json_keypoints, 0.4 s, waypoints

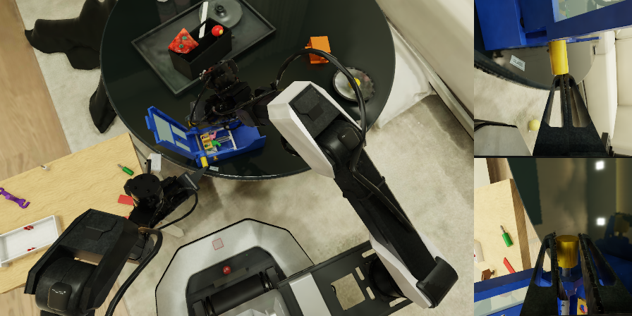R 526 -62 63, 38 64 -66, -5 -70 -71, 17. L 383 -42 64, 39 -85 -36, -15 -44 88, 0. Camera 157 -33 742, 31 -13 -94, -39 -92 0
{"right": {"points": [480.2, -139.1, 142.6, 527.3, -49.2, 76.0, 525.5, -75.1, 49.9]}, "left": {"points": [336.1, 60.3, 107.4, 381.1, -46.0, 73.2, 384.2, -37.2, 55.6]}}

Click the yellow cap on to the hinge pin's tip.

{"right": {"points": [476.5, -136.7, 142.9, 522.9, -52.0, 70.8, 521.8, -67.9, 54.9]}, "left": {"points": [335.9, 60.3, 107.4, 380.9, -46.0, 73.3, 384.0, -37.1, 55.6]}}
